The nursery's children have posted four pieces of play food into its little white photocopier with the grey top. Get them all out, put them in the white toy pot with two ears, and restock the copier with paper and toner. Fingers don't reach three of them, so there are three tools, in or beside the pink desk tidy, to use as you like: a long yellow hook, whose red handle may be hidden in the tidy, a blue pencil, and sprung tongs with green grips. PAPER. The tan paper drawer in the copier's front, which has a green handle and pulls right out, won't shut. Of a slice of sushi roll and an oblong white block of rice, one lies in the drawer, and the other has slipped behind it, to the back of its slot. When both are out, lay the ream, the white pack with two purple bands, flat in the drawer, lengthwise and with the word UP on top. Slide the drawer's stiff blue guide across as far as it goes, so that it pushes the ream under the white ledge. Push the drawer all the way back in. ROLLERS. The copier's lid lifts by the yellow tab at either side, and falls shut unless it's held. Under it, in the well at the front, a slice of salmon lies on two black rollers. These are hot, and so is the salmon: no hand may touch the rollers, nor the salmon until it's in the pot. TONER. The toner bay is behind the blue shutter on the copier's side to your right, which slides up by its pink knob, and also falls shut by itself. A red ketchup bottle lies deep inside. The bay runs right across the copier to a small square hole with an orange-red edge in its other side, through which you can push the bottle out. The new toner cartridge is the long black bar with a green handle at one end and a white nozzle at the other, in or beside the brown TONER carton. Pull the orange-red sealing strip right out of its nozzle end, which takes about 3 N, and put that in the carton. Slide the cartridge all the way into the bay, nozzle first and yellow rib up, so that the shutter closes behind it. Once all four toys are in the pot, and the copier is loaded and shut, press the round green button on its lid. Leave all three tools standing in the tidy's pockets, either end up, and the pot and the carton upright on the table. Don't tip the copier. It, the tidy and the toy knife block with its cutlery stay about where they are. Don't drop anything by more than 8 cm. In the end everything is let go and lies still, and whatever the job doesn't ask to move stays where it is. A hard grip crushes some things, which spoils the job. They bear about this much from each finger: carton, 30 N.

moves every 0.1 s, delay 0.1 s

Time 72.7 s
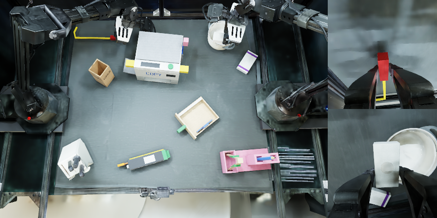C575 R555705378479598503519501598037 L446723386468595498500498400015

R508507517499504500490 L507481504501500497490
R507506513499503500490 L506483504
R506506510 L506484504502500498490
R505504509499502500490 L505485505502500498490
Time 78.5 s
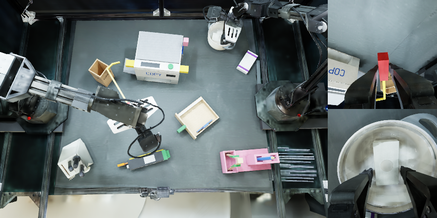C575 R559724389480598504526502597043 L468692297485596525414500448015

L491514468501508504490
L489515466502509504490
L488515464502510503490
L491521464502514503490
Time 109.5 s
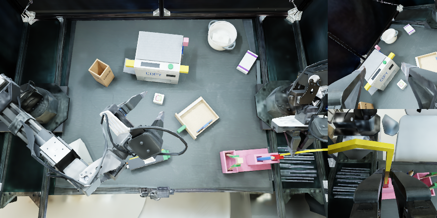C575 R590671259507556417400502493006 L493635290555533577561548437058

R501503499
hold
hold
hold
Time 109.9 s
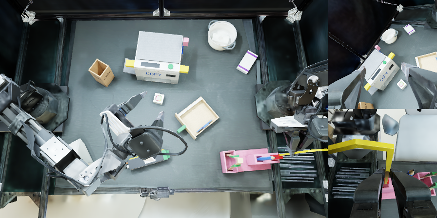C575 R590672259507556417400502493006 L493635290555533577561548437058

hold
R501505499
R501510499
R501514500
R500515500
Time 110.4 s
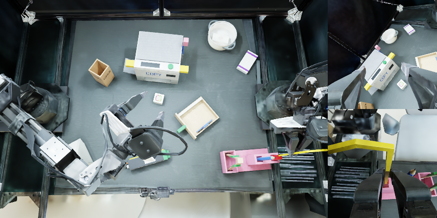C575 R590674258507556417400501492006 L493635290555533577561548437058

R500515500
R500515500
R500515500
R500515500
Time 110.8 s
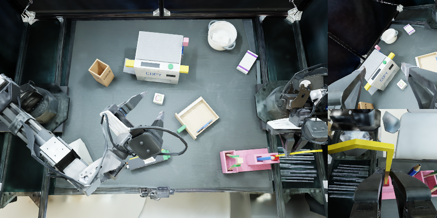C575 R590679258507555417400501492006 L493635290555533577561548437058

R500515500
R500515500
R500515500
R500515500501499499495
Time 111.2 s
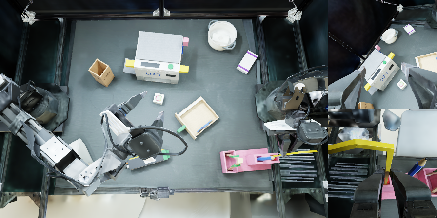C575 R590685258507555417400501492006 L493635290555533577561548437058

R500515501
R501515500
R501509500
R500504500
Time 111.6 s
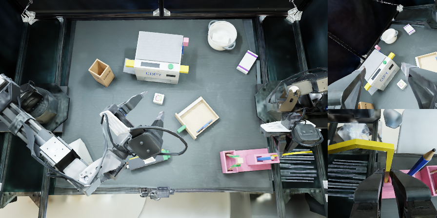C575 R590690258508556418400502491006 L493635290555533577561548437058

R500501500500500500517
R501501500500500501517
R501500500500500500513
hold
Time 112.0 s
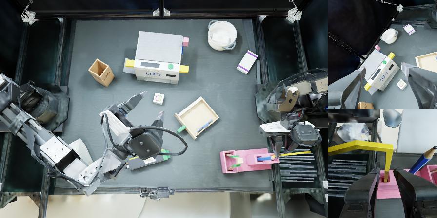C575 R590690258508556418400502492021 L493635290555533577561548437058

hold
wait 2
R500496507
R500493514
R496489519500501501514
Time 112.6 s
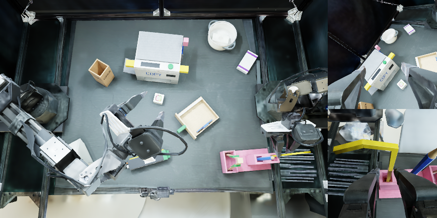C575 R591690259510556418401503490021 L493635290555533577561548437058

R495487520500502501514
R495486520500501501528
R496486520500501501522
R483494520503502501512
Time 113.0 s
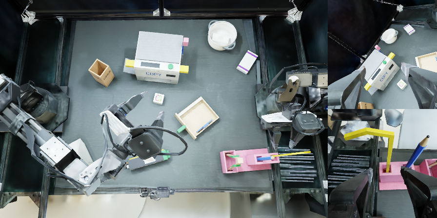C575 R591686266509556417400503491049 L493635290555533577561548437058

R471503521506503500500
R464509521508503499500
R474507515506503500500
R472507515506503500500
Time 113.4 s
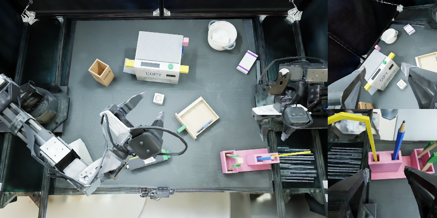C575 R582687272508560421400504493055 L493635290555533577561548437058

R468508518507503500500
R462510521508504500500
R472507516506503501500
R472507516506503501500
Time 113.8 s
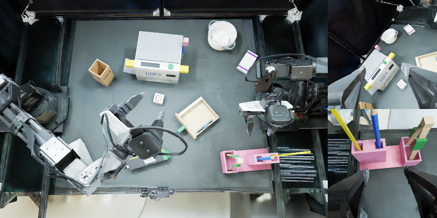C575 R573690276506566425400505496055 L493635290555533577561548437058

R467508519508503501500
R462510522509503501500
R473506516506503501500
R473506516506503501500
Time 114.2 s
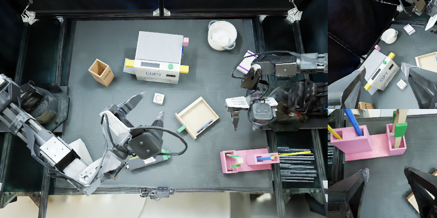C575 R562694282504572430400505499055 L493635290555533577561548437058

R468507518507503500500
R462509521509504500500
R473505516507503501500
R473505515507502501500
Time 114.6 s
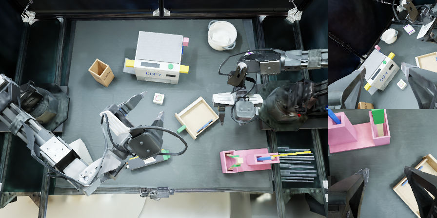C575 R552697287503577436400507503055 L493635290555533577561548437058

R469507518507502501500
R463509520508503501500
R473504515506502501500
R473504515507502501500
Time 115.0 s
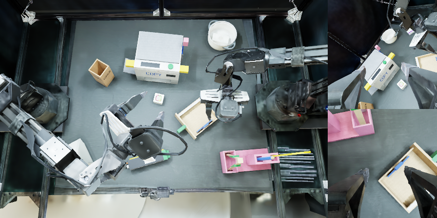C575 R542701292502581442400507506055 L493635290555533577561548437058

R468505517508503502500
R462507520509503502500
R473503515507502502500
R473503516506502501500
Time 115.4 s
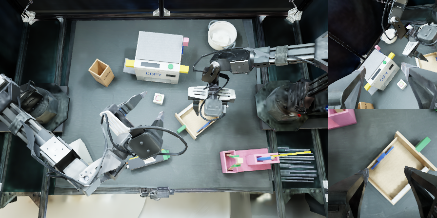C575 R532705297501586448401507510055 L493635290555533577561548437058

R468504518508502502500
R462506521509503502500
R472501514507502502500
R472501515507502502500
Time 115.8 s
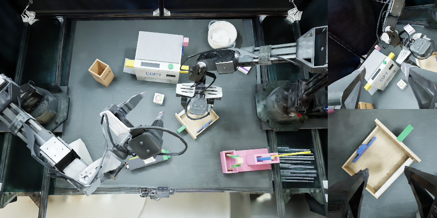C575 R523708302500589455401507513055 L493635290555533577561548437058

R467503518508502502500
R461504521509503502500
R472499515506502502500
R471499515507502503500
